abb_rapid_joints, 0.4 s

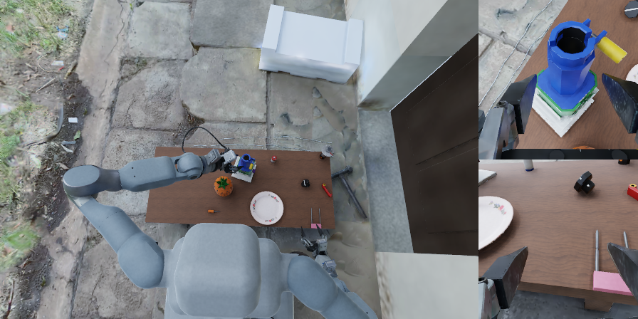R joints 39 -40 -147 103 38 41 3, 164 -371 222, 88 18 -45, 18 -98 -4, 75. L joints -25 -40 83 -115 -82 23 -6, 441 -24 371, 32 -63 -71, -89 -46 1, 60. Camera 70 -38 1529, 31 1 -95, 3 -100 0
T_ROB_R: MoveAbsJ [39.3,-40.5,-146.7,103.1,37.6,40.8,2.7], vmax, fine, tool0;
T_ROB_R: g_MoveTo 74.7;
T_ROB_L: MoveAbsJ [-24.7,-40.2,82.7,-115.0,-81.6,23.2,-6.1], vmax, fine, tool0;
T_ROB_L: g_MoveTo 59.9;

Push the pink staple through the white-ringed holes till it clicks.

T_ROB_R: MoveAbsJ [40.6,-49.6,-144.5,99.6,37.1,38.7,0.1], vmax, fine, tool0;
T_ROB_R: g_MoveTo 76.2;
T_ROB_L: g_MoveTo 60.5;
